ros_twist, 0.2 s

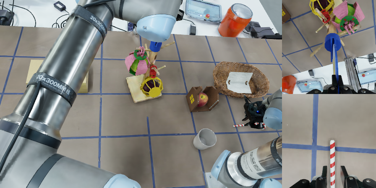R 353 -516 51, 0 0 -100, 100 7 0, 25. L 572 15 489, 47 -17 -87, 33 94 0, 3. Camera 1 199 954, 49 -16 -86, -8 -99 14

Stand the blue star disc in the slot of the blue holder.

right_twist: {linear: {x: 0.000, y: 0.000, z: 0.000}, angular: {x: 0.00, y: 0.00, z: 0.00}}
right_gripper: {position: 0.026}
left_twist: {linear: {x: 0.000, y: 0.000, z: -0.028}, angular: {x: 0.00, y: 0.00, z: 0.00}}
left_gripper: {position: 0.000}
